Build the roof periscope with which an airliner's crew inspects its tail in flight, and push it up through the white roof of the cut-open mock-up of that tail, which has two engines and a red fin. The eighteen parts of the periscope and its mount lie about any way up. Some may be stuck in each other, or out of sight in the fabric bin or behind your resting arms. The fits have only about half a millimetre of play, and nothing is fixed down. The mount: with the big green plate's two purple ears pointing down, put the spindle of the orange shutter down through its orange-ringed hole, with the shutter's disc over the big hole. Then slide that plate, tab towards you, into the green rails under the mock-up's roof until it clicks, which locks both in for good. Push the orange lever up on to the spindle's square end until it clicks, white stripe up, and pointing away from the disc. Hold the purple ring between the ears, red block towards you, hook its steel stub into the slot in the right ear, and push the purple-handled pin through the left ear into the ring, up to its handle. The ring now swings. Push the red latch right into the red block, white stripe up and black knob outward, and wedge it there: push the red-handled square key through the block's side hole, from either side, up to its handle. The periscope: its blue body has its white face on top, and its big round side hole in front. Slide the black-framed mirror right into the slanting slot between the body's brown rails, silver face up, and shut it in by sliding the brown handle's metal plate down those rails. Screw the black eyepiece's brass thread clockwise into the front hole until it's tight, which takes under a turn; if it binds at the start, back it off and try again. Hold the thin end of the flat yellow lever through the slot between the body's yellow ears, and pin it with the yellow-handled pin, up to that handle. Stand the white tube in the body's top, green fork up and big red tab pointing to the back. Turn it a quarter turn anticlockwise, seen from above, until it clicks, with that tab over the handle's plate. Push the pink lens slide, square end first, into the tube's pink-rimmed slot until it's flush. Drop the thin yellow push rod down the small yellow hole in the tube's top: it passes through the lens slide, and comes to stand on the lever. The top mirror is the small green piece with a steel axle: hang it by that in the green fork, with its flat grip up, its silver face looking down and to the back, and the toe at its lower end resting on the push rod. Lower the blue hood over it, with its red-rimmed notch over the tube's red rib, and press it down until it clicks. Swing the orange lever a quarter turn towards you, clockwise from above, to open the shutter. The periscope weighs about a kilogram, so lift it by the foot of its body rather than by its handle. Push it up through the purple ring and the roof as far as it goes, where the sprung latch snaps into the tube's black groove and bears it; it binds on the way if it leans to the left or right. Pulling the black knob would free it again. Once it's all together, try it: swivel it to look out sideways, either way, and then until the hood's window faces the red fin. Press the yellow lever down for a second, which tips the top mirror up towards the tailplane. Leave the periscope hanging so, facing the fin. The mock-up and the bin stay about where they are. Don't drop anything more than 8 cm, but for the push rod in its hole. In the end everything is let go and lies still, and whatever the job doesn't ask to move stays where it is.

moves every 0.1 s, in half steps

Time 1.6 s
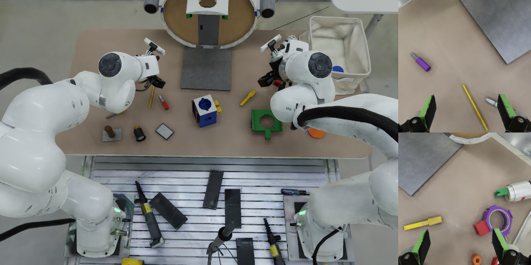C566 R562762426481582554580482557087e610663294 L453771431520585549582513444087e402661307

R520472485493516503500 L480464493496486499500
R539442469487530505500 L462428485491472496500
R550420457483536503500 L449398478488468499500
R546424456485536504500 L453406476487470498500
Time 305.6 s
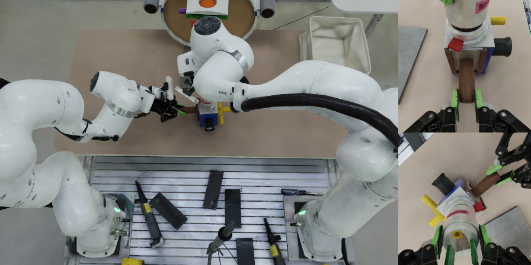C566 R506754398500600501418499557053e594664320 L483779397574566507509501400024e388663317

R500500500500450500490
R500500503500450500490
R499500502500450500490
R500500500500450500490
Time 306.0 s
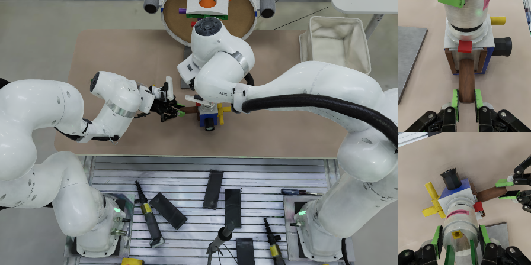C566 R506754398500600501403499523053e594664319 L483779397574566507509501400024e388663317

R500500500500448500490
R500500500499470502490
R500500500500500500490 L499500504
R500500500500500500490 L499500504
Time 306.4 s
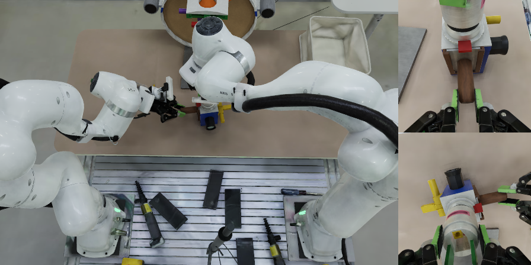C566 R506754399499600501400499508053e594664319 L483779396575566507509501400024e388663317

L499500504
L499500504
hold
hold
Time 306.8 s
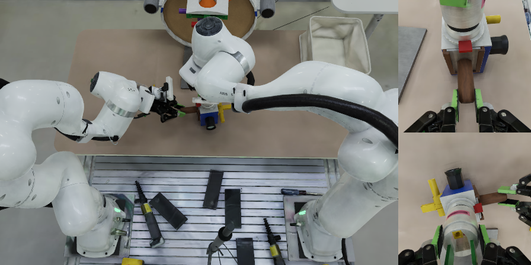C566 R506754399499600502400499507053e594664319 L483779396575566507509501400024e388663317

R500500500500498500514
R500500500500500500513
R500500500500500500513
R500500500500502500508
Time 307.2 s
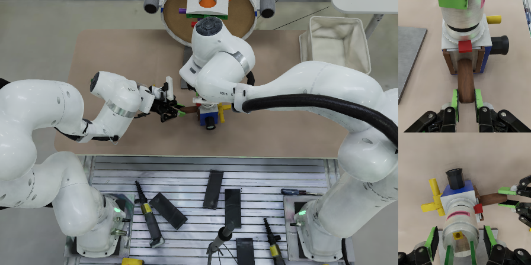C566 R506754399499600502400499506066e594664319 L483779397574566507509501400024e388663317

hold
hold
hold
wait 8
R500476500
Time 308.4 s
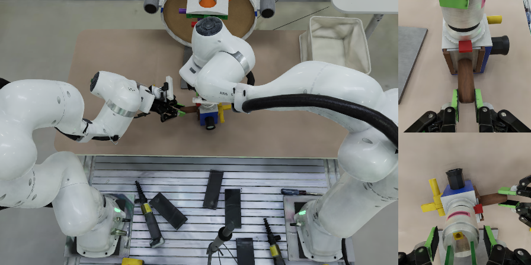C566 R506753399499600502400499506066e594664319 L483779397574566507509501400024e389663317

R500454500
R501438498
R501442498
R507450497500510500482
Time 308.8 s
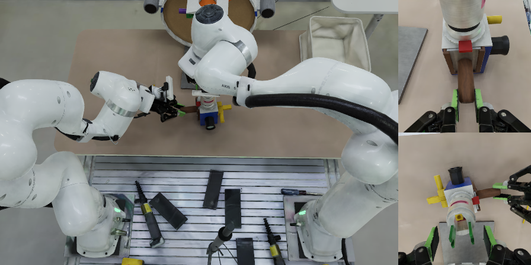C566 R506742399499600502400499508064e596664317 L483779397574566507509501400024e389663317

R516450494500520500482
R527462490501530498485
R530476489501536498495
R531488490502538497500
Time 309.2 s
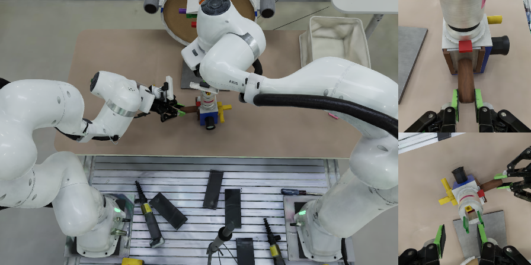C566 R510735397500600502404499527047e599663315 L483779397574566507509501400024e389663317

R533488489502538497500
R534484487501538498500
R531484488501538498500
R533486489501538498500
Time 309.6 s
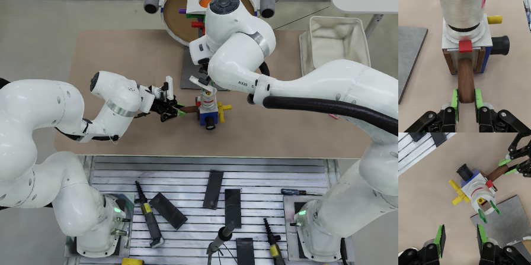C566 R517732395502600503416500554047e603662312 L483779397574566507509501400024e389663317

R530486489502538497500
R531484488502538497500
R533484489502538497500
R533486489501538498500
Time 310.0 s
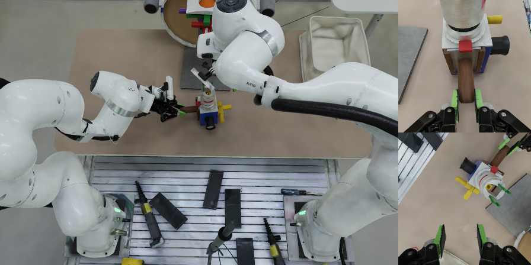C566 R524728392504600503437501578047e607662308 L483779397574566507509501400024e389663317

R531488490503536500500
R531490490503536500500
R531490490502538497500
R533492492502538497500
